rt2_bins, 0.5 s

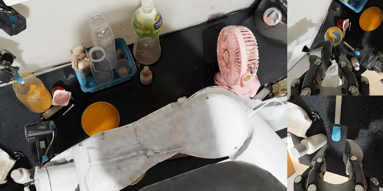R 356 223 58, 38 31 -87, -5 -93 -36, 32. L 551 199 262, 26 -24 -94, -83 -55 -9, 6. Camera 178 15 896, 31 -11 -94, -34 -94 0

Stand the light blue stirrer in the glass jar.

0 129 137 109 128 128 128 185 131 125 90 128 128 128 255
